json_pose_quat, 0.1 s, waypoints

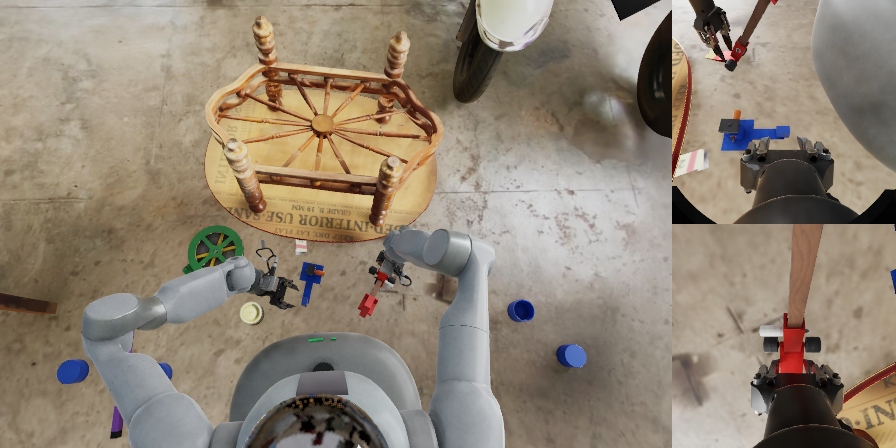R 443 -223 15, -1 1 -100, 49 87 0, 44. L 330 99 67, -11 -49 -87, -98 22 0, 52. Camera 149 -5 1426, 31 -3 -95, -1 -100 2
{"right": {"position": [0.443, -0.223, 0.015], "rotation": [0.008, -0.254, -0.967, -0.001], "gripper": 0.044}, "left": {"position": [0.330, 0.099, 0.067], "rotation": [0.202, 0.603, -0.755, 0.163], "gripper": 0.052}}

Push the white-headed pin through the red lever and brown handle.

{"right": {"position": [0.448, -0.209, 0.020], "rotation": [0.003, 0.104, -0.995, -0.001], "gripper": 0.033}, "left": {"rotation": [0.199, 0.600, -0.758, 0.161]}}
